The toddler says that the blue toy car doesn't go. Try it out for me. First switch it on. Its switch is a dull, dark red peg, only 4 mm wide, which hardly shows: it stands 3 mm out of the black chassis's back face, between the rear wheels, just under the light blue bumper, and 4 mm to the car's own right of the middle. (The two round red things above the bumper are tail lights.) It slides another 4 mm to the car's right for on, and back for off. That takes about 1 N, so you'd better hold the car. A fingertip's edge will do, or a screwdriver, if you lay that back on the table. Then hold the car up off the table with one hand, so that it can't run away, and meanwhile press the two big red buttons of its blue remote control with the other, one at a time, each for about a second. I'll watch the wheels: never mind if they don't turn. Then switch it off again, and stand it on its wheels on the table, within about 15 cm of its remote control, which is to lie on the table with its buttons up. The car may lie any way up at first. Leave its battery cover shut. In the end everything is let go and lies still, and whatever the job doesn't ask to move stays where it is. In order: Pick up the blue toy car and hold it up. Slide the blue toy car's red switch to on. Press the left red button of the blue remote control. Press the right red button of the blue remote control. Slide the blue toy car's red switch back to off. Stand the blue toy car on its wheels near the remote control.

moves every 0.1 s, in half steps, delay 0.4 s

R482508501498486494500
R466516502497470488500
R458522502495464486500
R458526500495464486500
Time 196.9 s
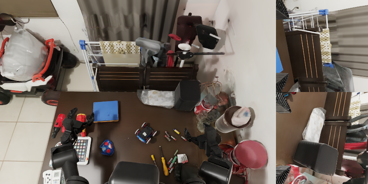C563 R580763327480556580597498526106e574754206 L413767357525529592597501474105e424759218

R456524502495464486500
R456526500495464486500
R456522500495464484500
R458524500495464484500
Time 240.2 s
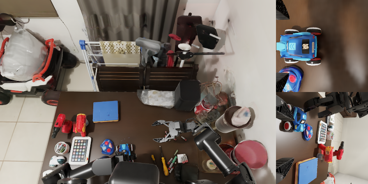C563 R518776318408539497493492599080e611731245 L474804287497597526401500489105e395747243

hold
hold
hold
hold
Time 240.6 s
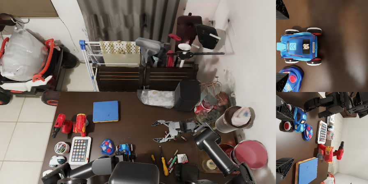C563 R518776318408539497493492599080e611731245 L474804288497597526401500489105e395746243

hold
hold
hold
hold
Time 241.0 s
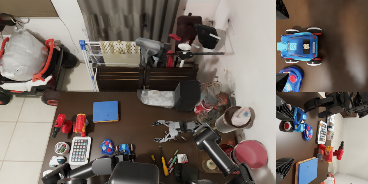C563 R518776318408539497493492599080e611731245 L474804288497597526401500489105e395746243

hold
hold
hold
hold
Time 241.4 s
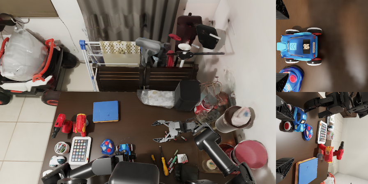C563 R518776318408539497493492599080e611731245 L474804288497597526401500489105e395746243

done
